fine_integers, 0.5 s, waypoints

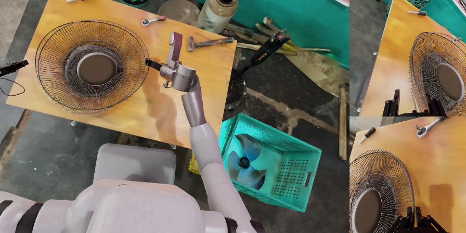R 558 23 98, 47 51 -72, 11 -85 -52, 6. L 449 498 119, 69 -39 -61, 4 -82 57, 47. Camera 154 26 1039, 19 -15 -97, 11 -98 17
55819,2340,9813,-24918,424,-6621,637,44934,49847,11904,23913,3537,9446,4677

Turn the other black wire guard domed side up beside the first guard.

55790,1871,12245,-24899,96,-7384,0,44920,49860,11877,23907,3540,9452,4572
